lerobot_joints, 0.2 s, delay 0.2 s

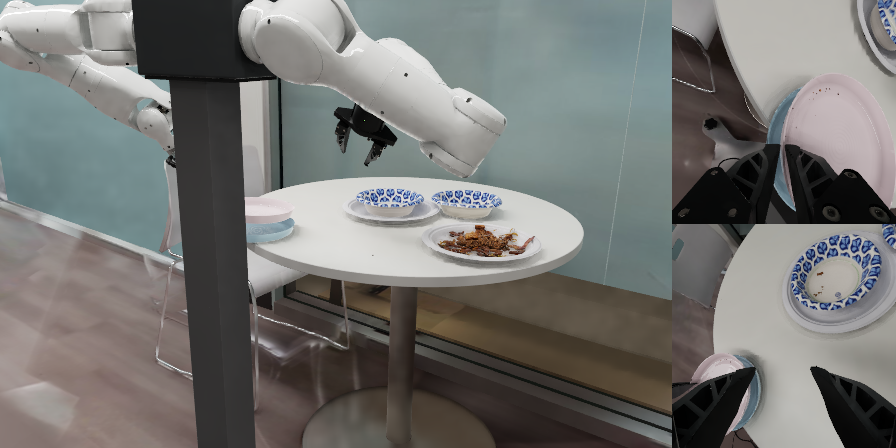R joints -58 -37 52 -125 135 43 -63, 401 -71 194, 37 48 -80, 23 -88 -42, 49. L joints 177 -6 -135 -129 -116 15 23, 291 233 63, 39 -33 -86, 11 -91 40, 3. Camera -779 -720 444, 82 49 -30, 51 -86 0
{"right_j1.pos": -57.7, "right_j2.pos": -36.7, "right_j3.pos": 52.5, "right_j4.pos": -125.2, "right_j5.pos": 134.6, "right_j6.pos": 43.3, "right_j7.pos": -62.6, "right_grip.pos": 68, "left_j1.pos": 177.4, "left_j2.pos": -6.2, "left_j3.pos": -135.4, "left_j4.pos": -129.5, "left_j5.pos": -116.3, "left_j6.pos": 15.4, "left_j7.pos": 22.8, "left_grip.pos": 5}

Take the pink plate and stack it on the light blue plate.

{"right_j1.pos": -57.7, "right_j2.pos": -36.7, "right_j3.pos": 52.5, "right_j4.pos": -125.2, "right_j5.pos": 134.6, "right_j6.pos": 43.3, "right_j7.pos": -62.6, "right_grip.pos": 69, "left_j1.pos": 177.4, "left_j2.pos": -3.3, "left_j3.pos": -132.6, "left_j4.pos": -127.1, "left_j5.pos": -115.7, "left_j6.pos": 13.0, "left_j7.pos": 20.6, "left_grip.pos": 0}
